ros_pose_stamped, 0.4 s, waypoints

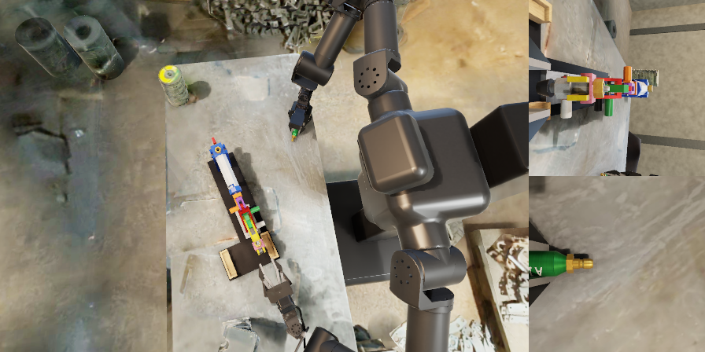R 158 -368 18, 12 24 -96, 90 -44 1, 24. L 347 161 106, 28 -94 -19, -96 -29 0, 37. Camera 364 209 1220, -4 -31 -95, -99 12 0
right_pose: {position: {x: 0.1585, y: -0.3684, z: 0.0177}, orientation: {x: -0.839, y: -0.527, z: -0.118, w: 0.070}}
right_gripper: {position: 0.0239}
left_pose: {position: {x: 0.3466, y: 0.1606, z: 0.1061}, orientation: {x: 0.620, y: -0.461, z: 0.511, w: 0.378}}
left_gripper: {position: 0.0366}

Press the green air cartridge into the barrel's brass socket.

right_pose: {position: {x: 0.2267, y: -0.3416, z: 0.1180}, orientation: {x: -0.767, y: -0.633, z: -0.088, w: -0.061}}
right_gripper: {position: 0.0000}
left_pose: {position: {x: 0.3465, y: 0.1606, z: 0.1060}, orientation: {x: 0.621, y: -0.460, z: 0.510, w: 0.378}}
left_gripper: {position: 0.0377}
